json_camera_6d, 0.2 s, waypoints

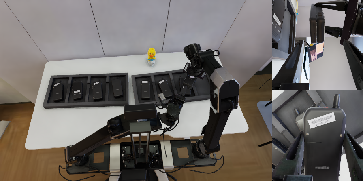R 313 -90 917, 23 15 96, 87 41 -27, 54. L 246 4 864, 49 -76 43, -2 -50 -86, 61. Camera 890, -2 -50 -86
{"right": {"position": [0.313, -0.090, 0.917], "rotation": [0.435, -0.900, 0.035, 0.872, 0.411, -0.266], "gripper": 0.054}, "left": {"position": [0.246, 0.004, 0.864], "rotation": [-0.870, -0.418, 0.261, -0.018, -0.502, -0.865], "gripper": 0.061}}

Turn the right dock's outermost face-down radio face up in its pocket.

{"right": {"position": [0.308, -0.092, 0.913], "rotation": [0.439, -0.898, 0.027, 0.870, 0.417, -0.263], "gripper": 0.013}, "left": {"position": [0.247, 0.005, 0.865], "rotation": [-0.872, -0.418, 0.255, -0.012, -0.503, -0.864], "gripper": 0.060}}
